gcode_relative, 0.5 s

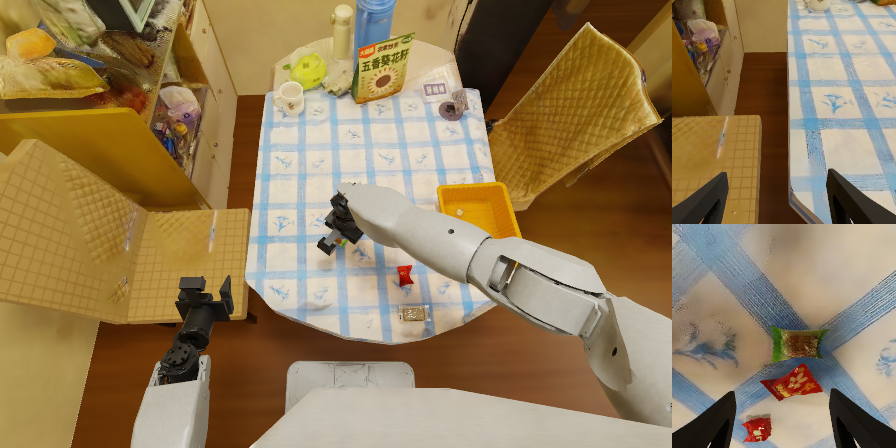R 519 30 66, 0 0 -100, 61 80 0, 57. L 348 344 188, 89 0 -47, 0 -100 0, 61. Base. Head 0 66. Camera 161 59 959, 40 0 -92, 0 -100 0

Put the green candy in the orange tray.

T1 G91 G1 X-4.9 Y14.3 Z-2.6 A-0.1 B0.2 C-0.3 S57.1
T2 G91 G1 X0.0 Y0.0 Z0.0 A0.0 B0.0 C0.0 S61.0
